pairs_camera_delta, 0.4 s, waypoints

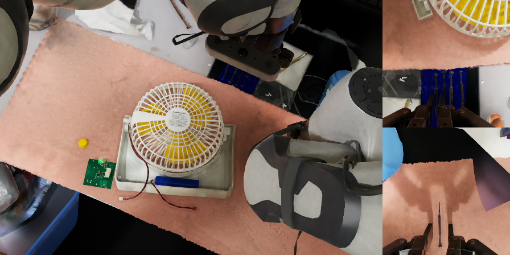R 185 81 879, -5 35 93, 34 89 -32, 26. L 109 -116 945, -5 34 94, -90 -43 11, 10. Camera 867, 4 -34 -94

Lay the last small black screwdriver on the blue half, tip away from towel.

R: position x=+1 y=+0 z=+15 rotation rx=+0.5 ry=+0.3 rz=+0.3 grip=+1 | L: position x=+2 y=+0 z=+1 rotation rx=-0.1 ry=+0.3 rz=-0.3 grip=-1
